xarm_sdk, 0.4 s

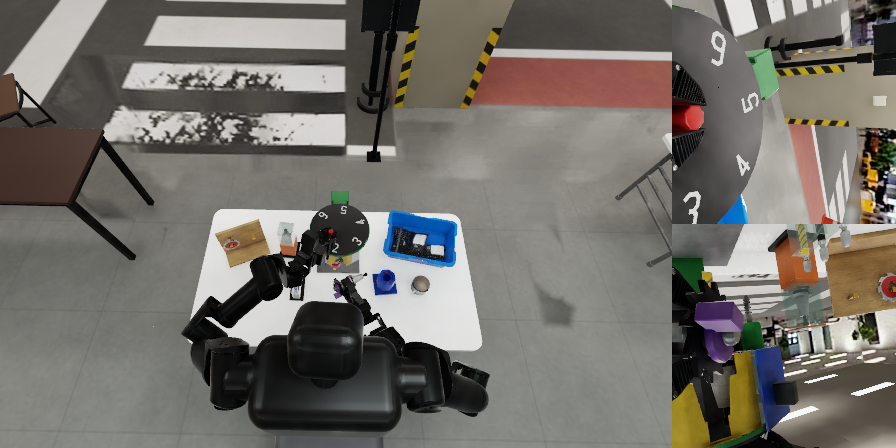R 382 -51 194, 87 50 -2, 9 -12 99, 32. L 515 2 347, 81 -47 -34, -50 -87 0, 18. Camera -106 -16 1473, 51 0 -86, 2 -100 1
right.set_servo_cartesian([381.7, -51.3, 194.3, 91.0, -8.8, 119.6])
right.set_gripper_position(286)
left.set_servo_cartesian([514.6, 2.2, 347.2, 179.5, -70.0, -29.4])
left.set_gripper_position(163)

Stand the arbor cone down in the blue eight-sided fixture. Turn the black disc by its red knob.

right.set_servo_cartesian([383.8, -52.8, 202.3, 89.8, -57.0, 119.5])
right.set_gripper_position(163)
left.set_servo_cartesian([509.5, -5.1, 347.3, 177.9, -69.8, -27.5])
left.set_gripper_position(120)
